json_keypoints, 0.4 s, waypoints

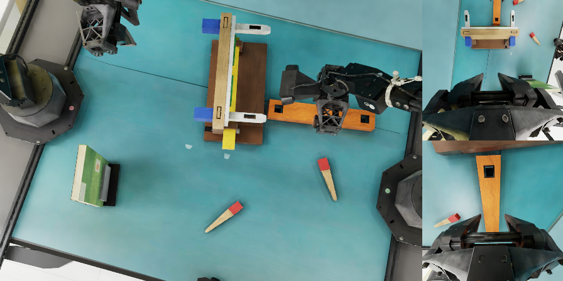R 151 -196 40, 1 1 -100, 99 13 1, 62. L 119 214 283, 8 -44 -89, -98 -17 0, 38. Camera -206 -21 979, 23 6 -97, 26 -97 0
{"right": {"points": [150.1, -196.8, 159.7, 110.3, -201.3, 39.3, 192.1, -190.6, 40.1]}, "left": {"points": [110.0, 267.1, 390.1, 91.0, 209.2, 282.8, 147.6, 219.3, 282.8]}}

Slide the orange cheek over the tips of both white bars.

{"right": {"points": [147.8, -200.9, 135.4, 106.6, -207.0, 15.4, 189.5, -196.1, 15.5]}, "left": {"points": [110.0, 267.2, 390.1, 90.7, 209.2, 282.8, 147.8, 219.3, 282.8]}}
